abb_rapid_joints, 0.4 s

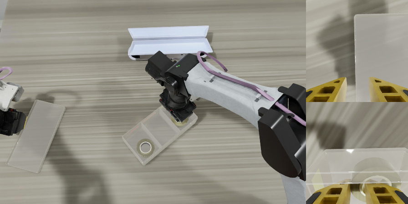R joints 42 127 98 -61 0 94, 315 -29 31, 0 0 -100, -79 -61 0, 16. L joints 29 93 56 -40 14 44, 298 431 67, 31 -10 -94, -29 -96 0, 25. Camera 39 51 766, 39 -2 -92, -4 -100 0
T_ROB_R: MoveAbsJ [41.6,127.4,97.9,-60.8,0.1,94.3], vmax, fine, tool0;
T_ROB_R: g_MoveTo 15.6;
T_ROB_L: MoveAbsJ [28.9,92.9,56.4,-40.2,13.8,44.0], vmax, fine, tool0;
T_ROB_L: g_MoveTo 24.6;

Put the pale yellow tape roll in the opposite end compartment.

T_ROB_R: MoveAbsJ [41.6,127.4,96.6,-59.9,0.1,94.5], vmax, fine, tool0;
T_ROB_R: g_MoveTo 0.0;
T_ROB_L: g_MoveTo 24.3;
